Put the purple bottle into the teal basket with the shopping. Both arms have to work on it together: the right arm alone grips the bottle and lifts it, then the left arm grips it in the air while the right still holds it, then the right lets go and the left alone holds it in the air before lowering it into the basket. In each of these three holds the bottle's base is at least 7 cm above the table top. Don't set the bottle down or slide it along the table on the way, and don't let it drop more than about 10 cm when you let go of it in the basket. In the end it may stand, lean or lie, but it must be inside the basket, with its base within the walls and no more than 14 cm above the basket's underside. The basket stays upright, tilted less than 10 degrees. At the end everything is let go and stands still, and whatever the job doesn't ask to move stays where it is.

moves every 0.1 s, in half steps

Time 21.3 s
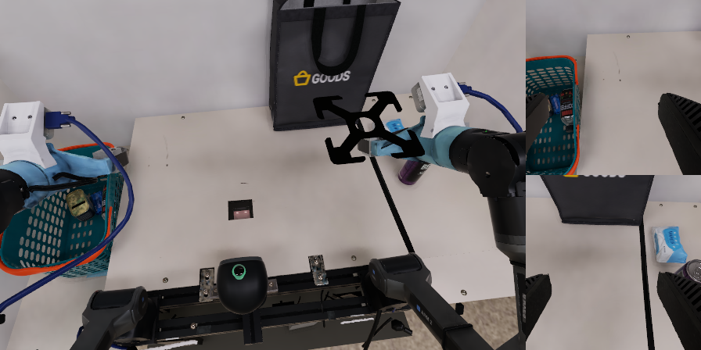C557 R559602342489567573599499515093 L418600328491565576600503510094

R512518520502508500500
R525536539504516501500
R552566563510528501500
R577586580516538500500
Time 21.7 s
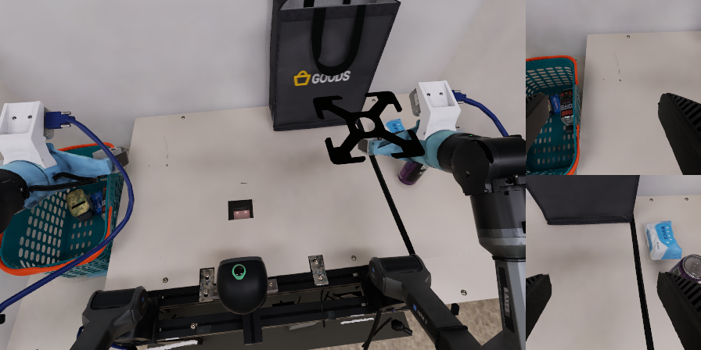C557 R564611348497567574600499505093 L418600328491565576600503510094

R595604577518542498500
R601608565520542499500
R608612540520544499500
R610614520519544496500
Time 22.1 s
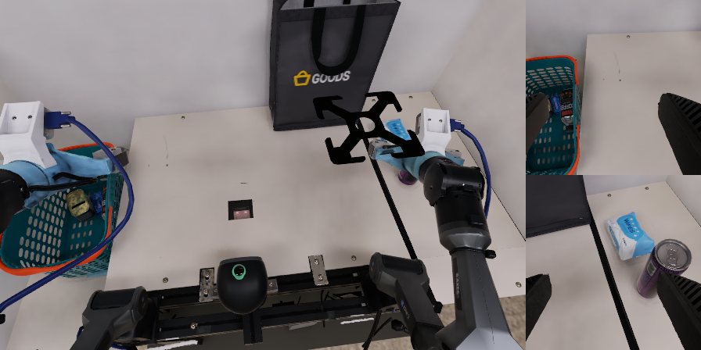C557 R580632356517561578598499480093 L418600328491565576600503510094

R601604497519542496500
R591592483517538496500
R569566479515530496500
R551546480511522495500
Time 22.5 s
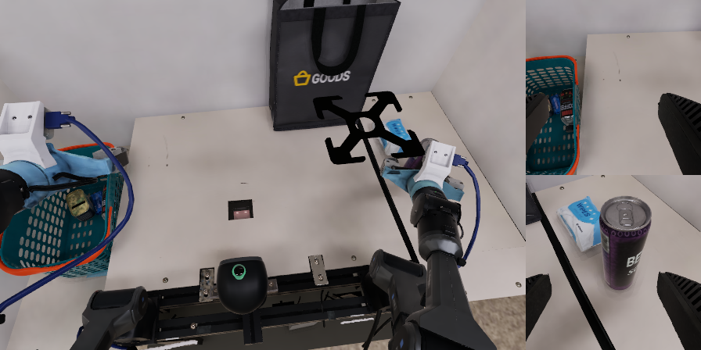C557 R594648352533556576592500460093 L418600328491565576600503510094

R529520492509512495500
R516504500506506497500
R507496505
R505496505
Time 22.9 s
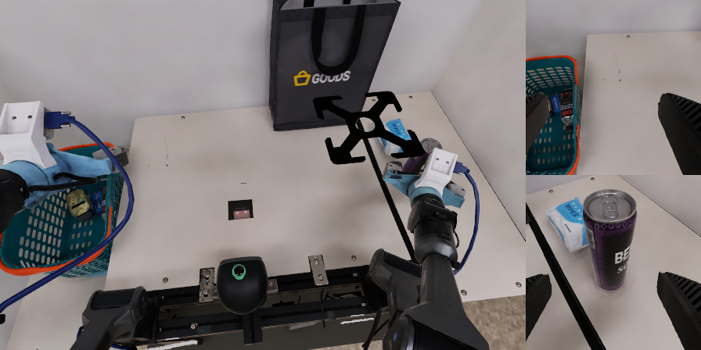C557 R596649351536553576590500457093 L418600328491565576600503510094

R506498503
R506498503
R504500502
hold
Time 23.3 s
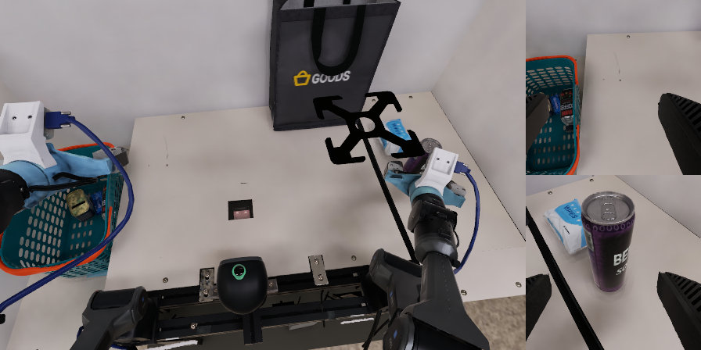C557 R596649352537553577590500456093 L418600328491565576600503510094

hold
hold
hold
R508514515
R516528530500500498500
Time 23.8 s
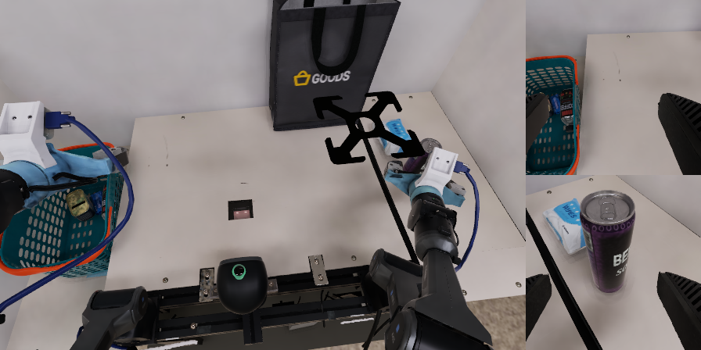C557 R597651353537553576590500456093 L418600328491565576600503510094

R524544545504500497500
R529550556507500495500
R531548560509500495500
R529544560511500495500
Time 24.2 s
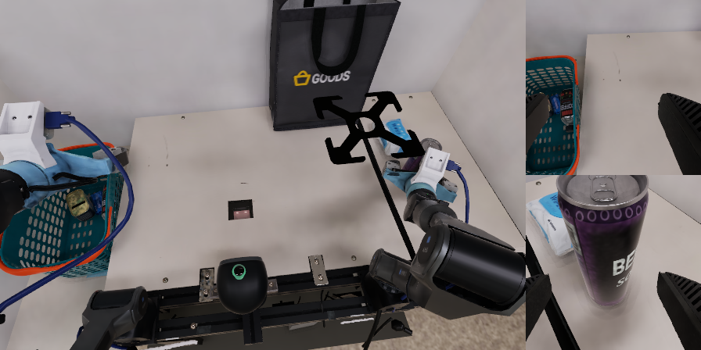C557 R602661361538553576590500456093 L418600328491565576600503510094

R522534549508500497500
R517522540508500497500
R514512532506500499500
R512508532506498499500
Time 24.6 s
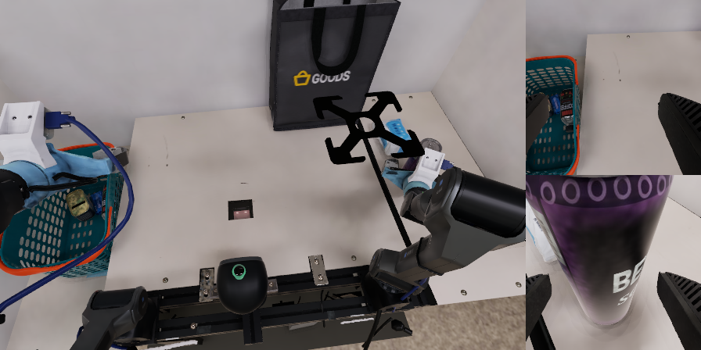C557 R605667366538551577590500456093 L418600328491565576600503510094

R507500523504498499460
R504496517504498499460
R501492510502498498462
R499492508502498498481
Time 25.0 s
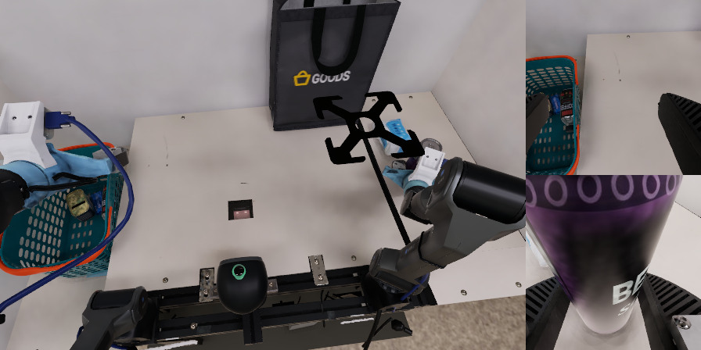C557 R605668368538551577590500455056 L418600328491565576600503510094

R499492508502498498487
R499492508502498498487
R499492508502498498487
R499494508
R499494506
R499494506
R499494504
R499494504
R500494502
R502496502
R502496502
R502496502
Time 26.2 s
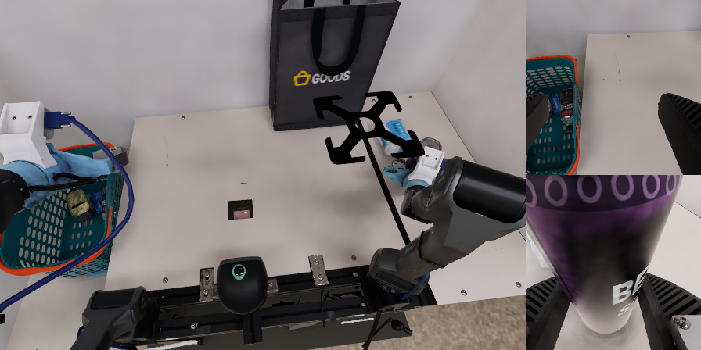C557 R605668368538551577590500456055 L418600328491565576600503510094

R500496502
R500496502
R502496502
R502496500
R502496500
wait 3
R501474504 L509502507497508506500
R503452508 L517506512497518510500
R484408516505492495490 L533510524494534517500
R465374518507484491490 L546516534491546525500
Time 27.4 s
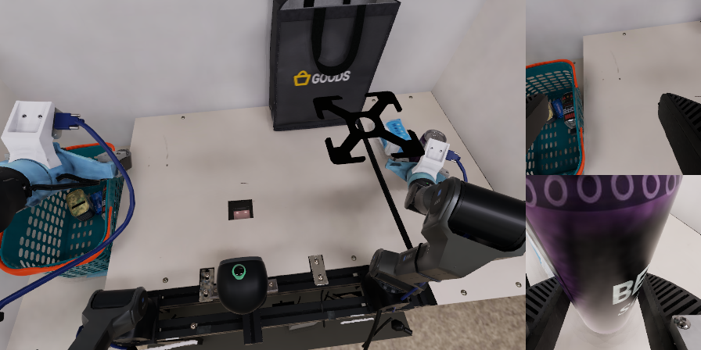C557 R605659370537549579591499458055 L421601329494566575599510498094

R426374529508466483490 L559520542491556527500
R395388537507452475490 L565516543494560530500
R365418543508440471490 L571514541496562530500
R351436546508436469490 L576512540498562528500
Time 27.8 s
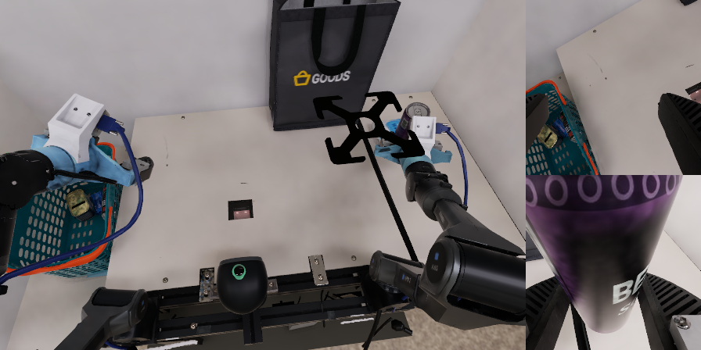C557 R587642377520541589598487484055 L430606334507571570590526465094

R342452540510434469490 L576512538501562526500
R336458536512432469490 L576512534503562527500
R334464523514432471490 L581512530505562527500
R329466517515432474490 L583512527505562525500
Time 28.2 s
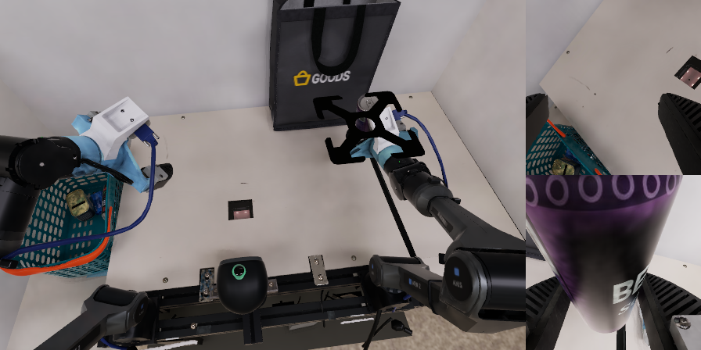C557 R561637382490536593593470522055 L441610338518574564567538436094

R324476502515432480490 L584514523505562525500
R326484490512432481490 L584516521507564523500
R328492472512432483490 L587518517507564523500
R330496460512432485490 L587516511509564521500
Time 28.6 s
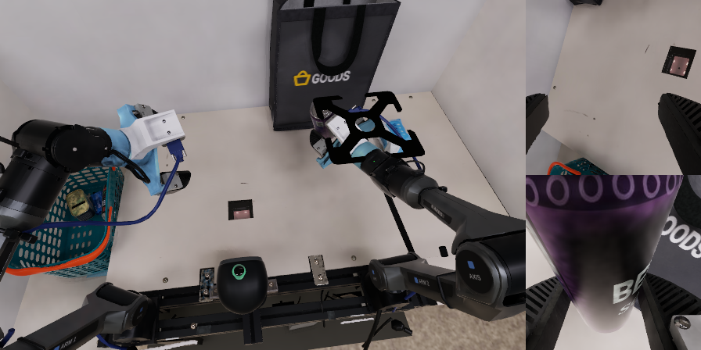C557 R532636379459534584573457553055 L454615340528578556533546418094

R334500445511432489490 L588516507509564521500
R339502435509434491490 L588518503510562519500
R347506420507434491490 L581516500510556515500
R352510409507434493490 L573514499508550513500
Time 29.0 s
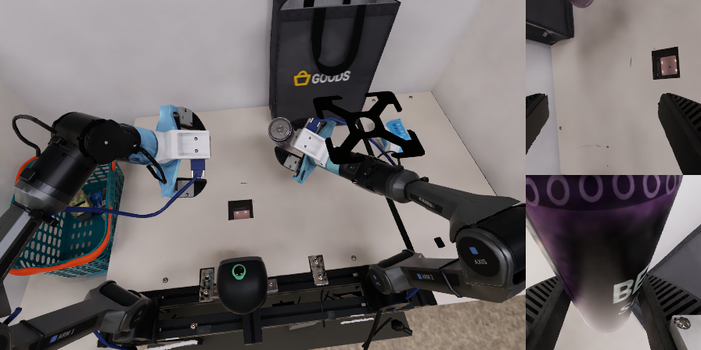C557 R506637368432535565544449574055 L465619340536580547498551414094

R373512407505440495490 L556508501507536507500
R391514408505446495490 L546506502505528505500
R421510427502460496490 L532500504504516501500
R443508444500470498490 L522496505504508499500
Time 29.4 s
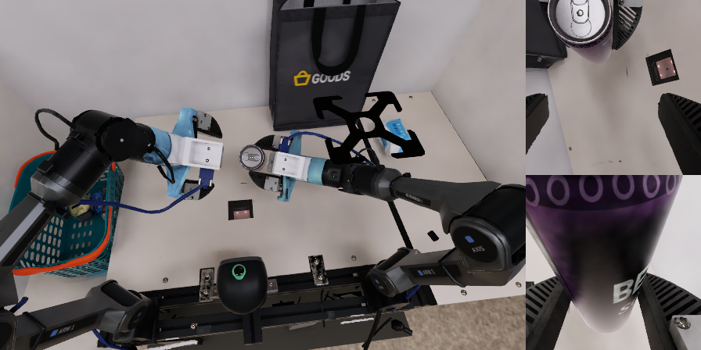C557 R489640353417537542517445582055 L470621339539581543483552416094

R469502472498484502490 L516492504
R485498490496494503490 L513492506
R494496499 L511494505
R496496503 L509494505
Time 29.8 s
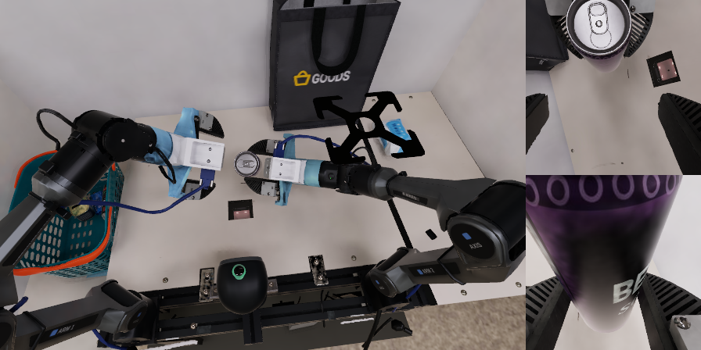C557 R487641351415537538512445582055 L471621339540581543482553417094

R496496503 L509494505
R496496503 L506496503
R498496502 L504498502
hold
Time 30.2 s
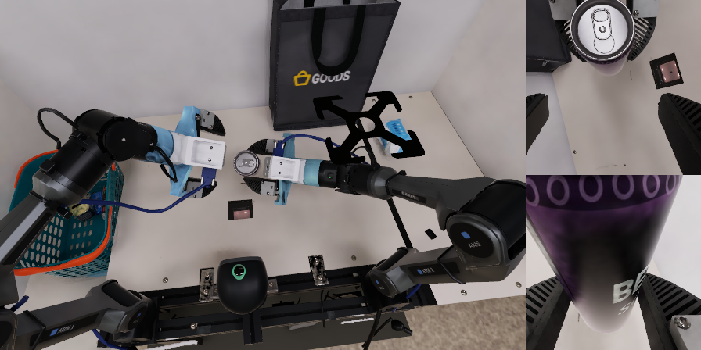C557 R486640351415537538513446583055 L472620340541580544483554418094

hold
hold
hold
hold
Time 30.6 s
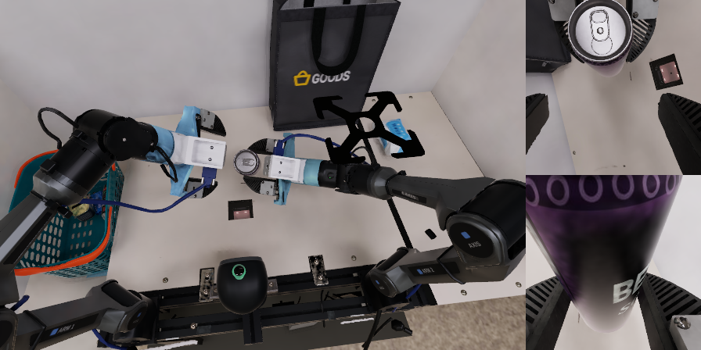C557 R486640351415537538514446583055 L472620340541580543483554417094

hold
L518508500
L538514503500498498500
L558524505
L566530506
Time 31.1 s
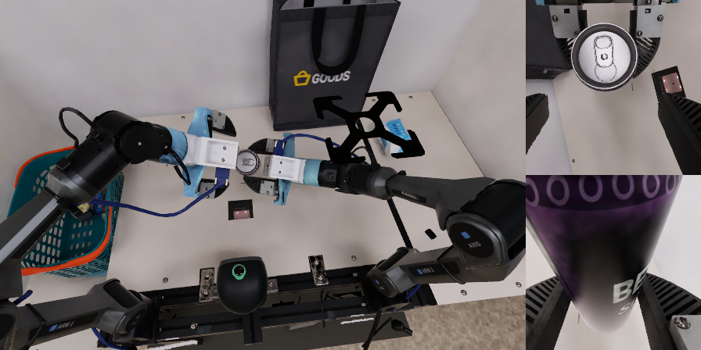C557 R486640351415537538514446583055 L480621340542579544485554417094

L558532505
L546530504
L534524504
L528520504
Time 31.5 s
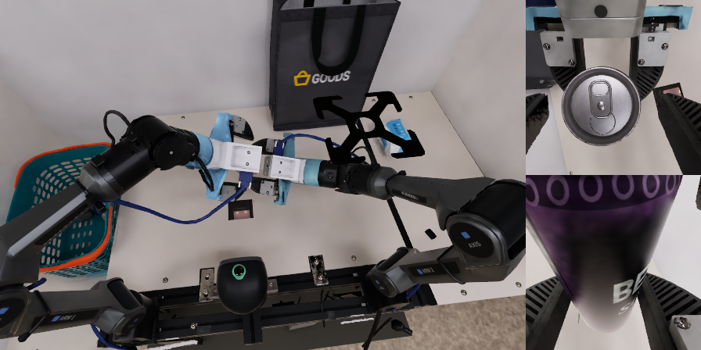C557 R486640351415537538514446583055 L488626341542580544485554417094

L516514502502500502460
L508508503502500502460
L500504502502500502462
L498504500501502504481
